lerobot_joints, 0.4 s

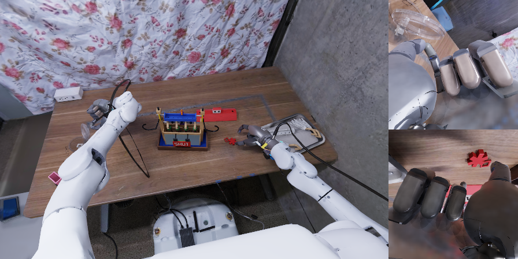R joints -81 -50 0 -116 -17 -16 8, 502 -279 54, 26 46 -85, -87 49 0, 57, tips -51 -123 239, -52 -191 244, -20 -140 138, -1 -142 133, 16 -150 128. L joints -4 23 69 -47 89 5 -73, 649 420 122, -47 83 -30, 87 50 0, 0, tips -75 157 207, -76 168 212, -43 153 124, -25 150 119, -9 162 112. Camera 41 38 878, 56 -10 -83, -18 -98 0
{"right_j1.pos": -81.0, "right_j2.pos": -49.9, "right_j3.pos": -0.3, "right_j4.pos": -116.5, "right_j5.pos": -17.2, "right_j6.pos": -16.1, "right_j7.pos": 8.4, "right_grip.pos": 60, "right_thumb_x.pos": -51.3, "right_thumb_y.pos": -122.6, "right_thumb_z.pos": 238.7, "right_index_x.pos": -51.8, "right_index_y.pos": -190.8, "right_index_z.pos": 243.6, "right_middle_x.pos": -19.6, "right_middle_y.pos": -139.8, "right_middle_z.pos": 138.1, "right_ring_x.pos": -0.9, "right_ring_y.pos": -141.5, "right_ring_z.pos": 132.6, "right_little_x.pos": 15.9, "right_little_y.pos": -149.6, "right_little_z.pos": 128.3, "left_j1.pos": -4.2, "left_j2.pos": 22.9, "left_j3.pos": 68.9, "left_j4.pos": -47.3, "left_j5.pos": 89.0, "left_j6.pos": 4.9, "left_j7.pos": -72.6, "left_grip.pos": 0, "left_thumb_x.pos": -75.1, "left_thumb_y.pos": 157.3, "left_thumb_z.pos": 206.6, "left_index_x.pos": -76.4, "left_index_y.pos": 168.0, "left_index_z.pos": 212.1, "left_middle_x.pos": -43.0, "left_middle_y.pos": 152.8, "left_middle_z.pos": 124.5, "left_ring_x.pos": -25.1, "left_ring_y.pos": 150.2, "left_ring_z.pos": 118.7, "left_little_x.pos": -8.7, "left_little_y.pos": 161.9, "left_little_z.pos": 111.6}

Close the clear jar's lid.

{"right_j1.pos": -81.0, "right_j2.pos": -49.9, "right_j3.pos": -0.3, "right_j4.pos": -116.5, "right_j5.pos": -17.2, "right_j6.pos": -16.1, "right_j7.pos": 8.4, "right_grip.pos": 62, "right_thumb_x.pos": -51.3, "right_thumb_y.pos": -122.7, "right_thumb_z.pos": 238.7, "right_index_x.pos": -51.5, "right_index_y.pos": -190.2, "right_index_z.pos": 243.6, "right_middle_x.pos": -19.6, "right_middle_y.pos": -139.9, "right_middle_z.pos": 138.0, "right_ring_x.pos": -0.8, "right_ring_y.pos": -141.4, "right_ring_z.pos": 132.8, "right_little_x.pos": 15.9, "right_little_y.pos": -149.6, "right_little_z.pos": 128.3, "left_j1.pos": 0.7, "left_j2.pos": 38.8, "left_j3.pos": 63.0, "left_j4.pos": -70.7, "left_j5.pos": 83.7, "left_j6.pos": 6.7, "left_j7.pos": -75.5, "left_grip.pos": 0, "left_thumb_x.pos": -75.4, "left_thumb_y.pos": 156.8, "left_thumb_z.pos": 206.8, "left_index_x.pos": -76.2, "left_index_y.pos": 167.7, "left_index_z.pos": 211.9, "left_middle_x.pos": -43.0, "left_middle_y.pos": 152.8, "left_middle_z.pos": 124.5, "left_ring_x.pos": -25.1, "left_ring_y.pos": 150.2, "left_ring_z.pos": 118.7, "left_little_x.pos": -8.7, "left_little_y.pos": 161.9, "left_little_z.pos": 111.6}
